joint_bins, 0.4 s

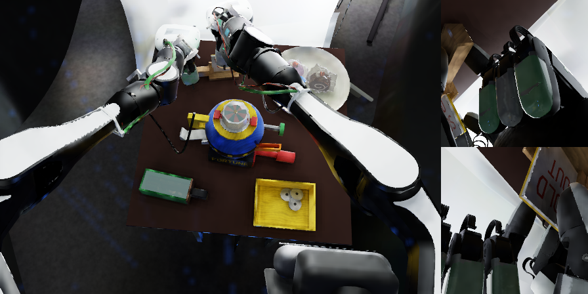R joints -10 -115 121 -49 -24 -12, 617 48 67, -13 56 -81, -98 -17 4, 24, tips 46 96 68, 47 47 72, 21 76 6, 35 74 -10, 48 73 -25. L joints 24 -88 98 83 29 -38, 603 123 14, 7 -50 -86, 99 15 0, 15, tips 32 -91 71, 31 -49 73, 20 -73 13, 36 -71 1, 49 -73 -16. Camera 131 19 767, 35 3 -94, 7 -100 0

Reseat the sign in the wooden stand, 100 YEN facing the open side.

128 126 130 131 128 125 0 128 120 125 127 136 125 128 128 128 128 128 128 128 128 128 128 128 128 130 127 126 0 128 128 128 128 128 128 128 128 128 128 128 128 128 128 128
